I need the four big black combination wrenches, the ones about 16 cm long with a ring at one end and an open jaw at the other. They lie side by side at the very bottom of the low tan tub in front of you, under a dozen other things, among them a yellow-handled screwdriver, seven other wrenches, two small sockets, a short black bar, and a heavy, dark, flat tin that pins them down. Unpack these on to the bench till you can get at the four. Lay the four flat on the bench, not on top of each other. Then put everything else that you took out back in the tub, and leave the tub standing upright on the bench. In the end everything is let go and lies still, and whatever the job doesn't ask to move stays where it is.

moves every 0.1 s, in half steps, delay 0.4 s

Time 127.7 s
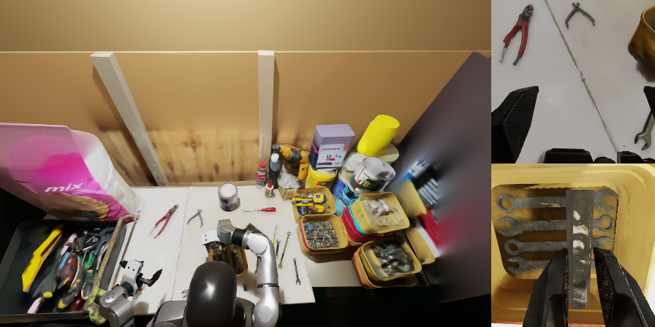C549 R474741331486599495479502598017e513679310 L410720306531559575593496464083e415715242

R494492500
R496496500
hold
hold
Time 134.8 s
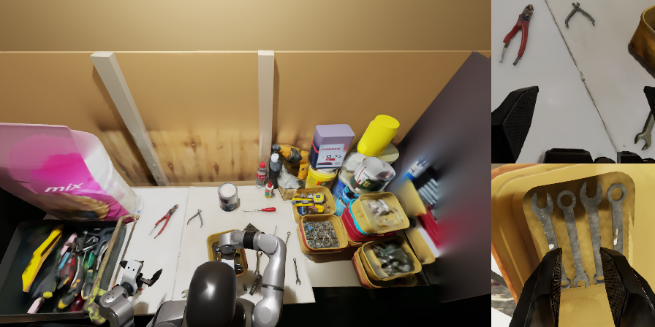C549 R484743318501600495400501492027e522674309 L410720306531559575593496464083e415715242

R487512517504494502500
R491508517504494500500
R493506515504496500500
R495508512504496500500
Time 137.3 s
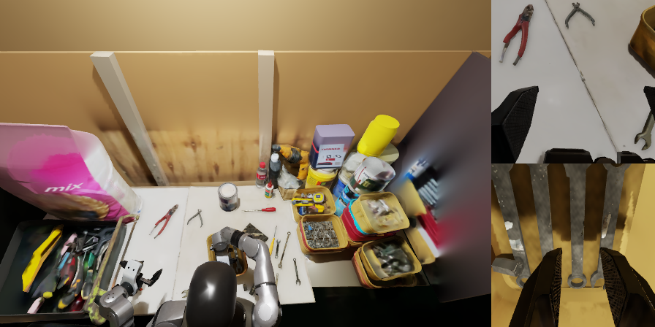C549 R477756327501600499403501477027e509687310 L410720306531559575593496464083e415715242

R504518504
R504510502
R502506502
R502504500500500498478
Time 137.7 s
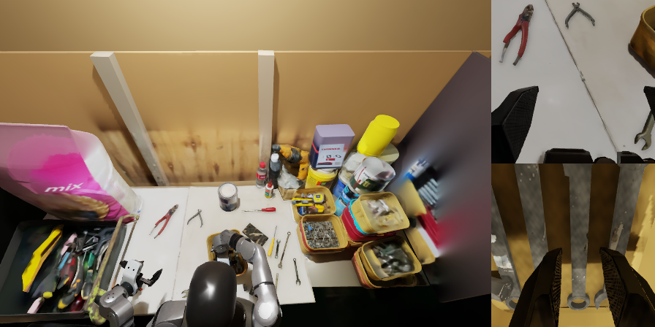C549 R476764327501600499403501477027e507692308 L410720306531559575593496464083e415715242

R504504500500500498478
R502504496498500500488
R502506496500500500493
R502506496500500500493
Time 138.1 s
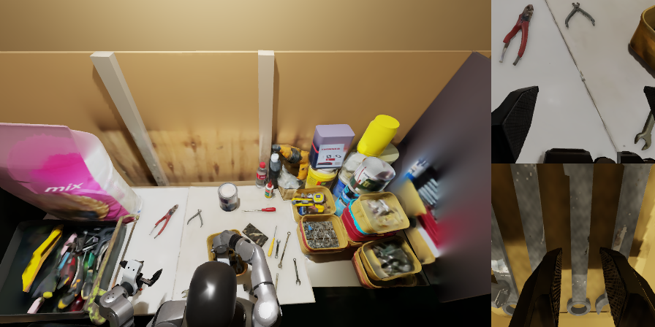C549 R477764327501600500403501477022e506693308 L410720306531559575593496464083e415715242

R502504498498500500493
R504480500
R502456498
R498418494
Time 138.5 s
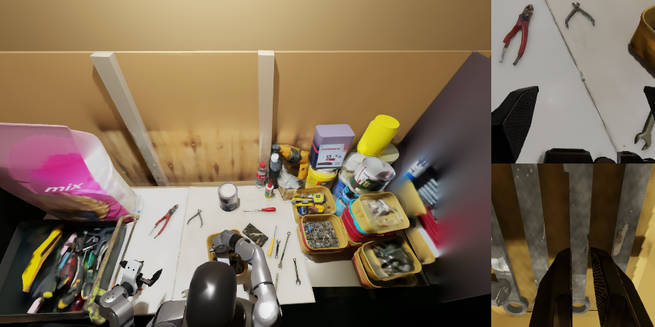C549 R477764327501600500403501478013e506693308 L410720306531559575593496464083e415715242

R488392495
R489392491
R487400487
R487438489
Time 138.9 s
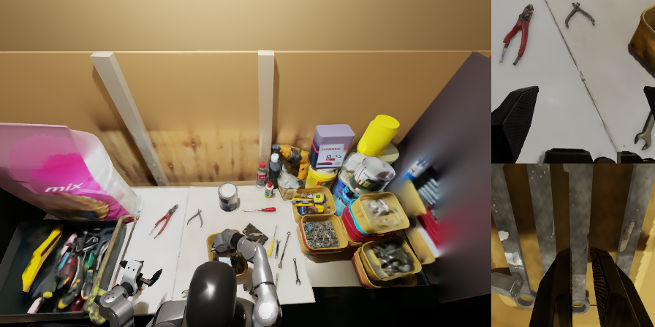C549 R478760328503600500403503477013e508690309 L410720306531559575593496464083e415715242

R487468491
R492488495
R492490499
R492488501
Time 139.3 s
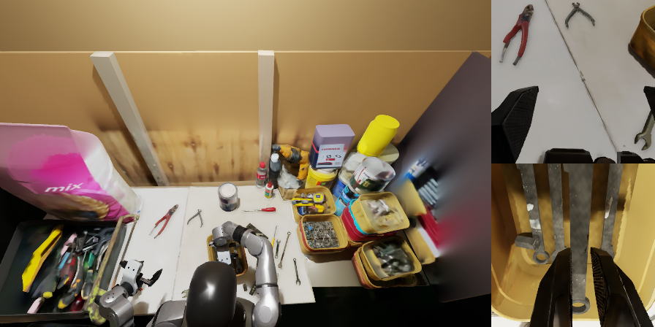C549 R478742328503600500403503478013e512679310 L410720306531559575593496464083e415715242

R492488501
R494490502
R496494502
hold
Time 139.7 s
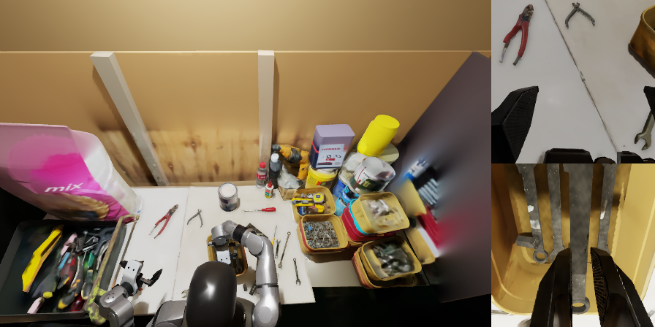C549 R478742327502600499403502477013e512678310 L410720306531559575593496464083e415715242

hold
hold
hold
hold
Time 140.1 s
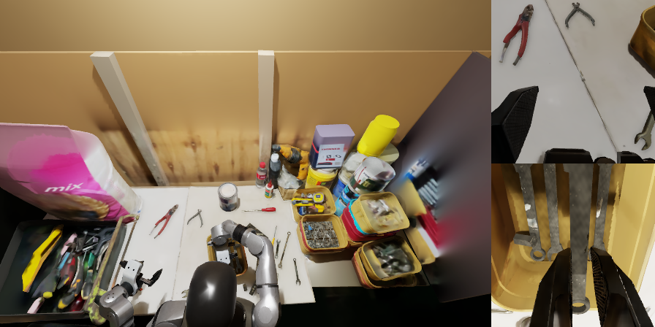C549 R477741327501600499403501477013e513677310 L410720306531559575593496464083e415715242

R527500492502504498490
R553502484502508498490
R572504474500508498490
R576508470500508498490
R578508470500508498490
R548508476
R548508476498502498490
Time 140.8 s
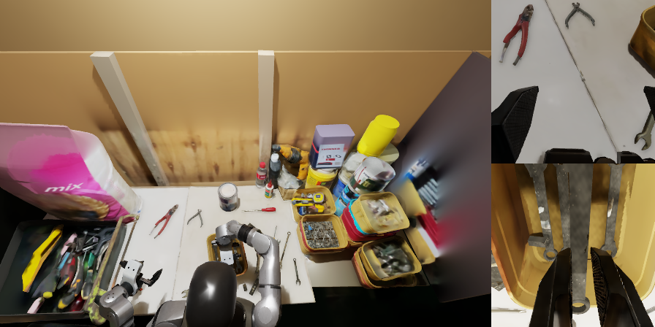C549 R483740327501600500402501482013e519675310 L410720306531559575593496464083e415715242

R560508475498506498490
R580508471498508498490
R550510476
R550510476498502498490
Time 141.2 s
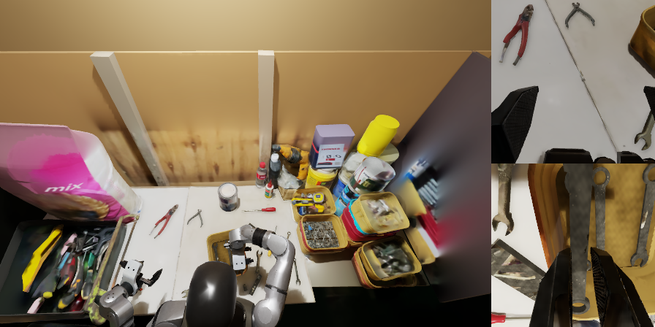C549 R495740323501600500401501489013e532672306 L410720306531559575593496464083e415715242

R562508475498506498490
R580508469498508498490
R550510474
R550512474496502498490
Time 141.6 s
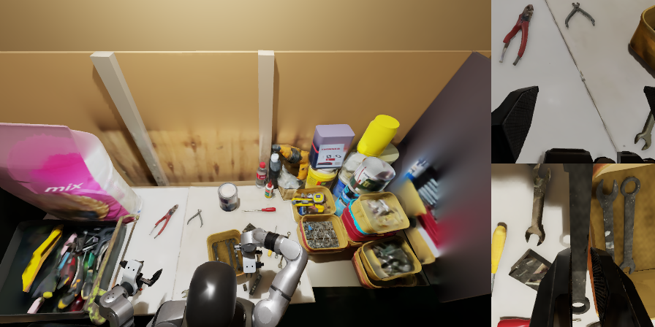C549 R506739320501600500400501495013e541671301 L410720306531559575593496464083e415715242

R562512471496506498490
R580512467496508498490
R552510474
R550514474496502498490
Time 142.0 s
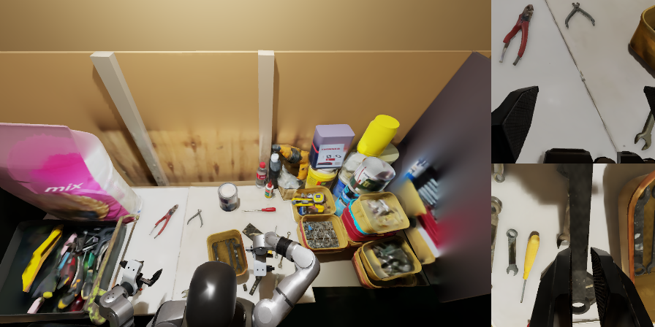C549 R517739318501600501400501501013e548670295 L410720306531559575593496464083e415715242

R560516473496506498490
R580520467496508496490
R554516476496504496490
R554522476496504498490
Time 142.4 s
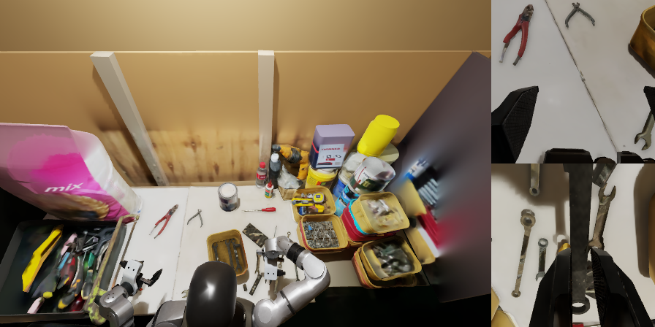C549 R528740314500600501400500507013e555670287 L410720306531559575593496464083e415715242

R560528475496506498490
R578534472496510496490
R566548475496510498490
R558562475496510498490
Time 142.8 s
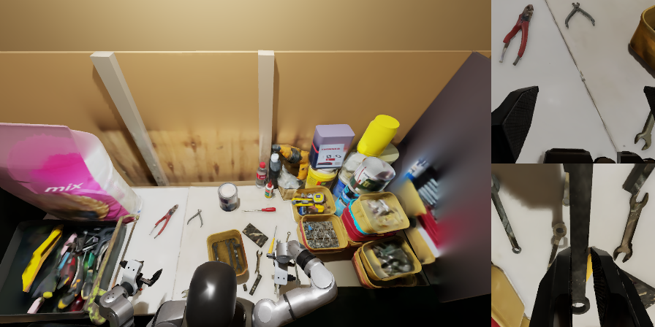C549 R538741311500600501401499512013e558671281 L410720306531559575593496464083e415715242

R537578483496506496490
R521584490
R509564493
R511552493
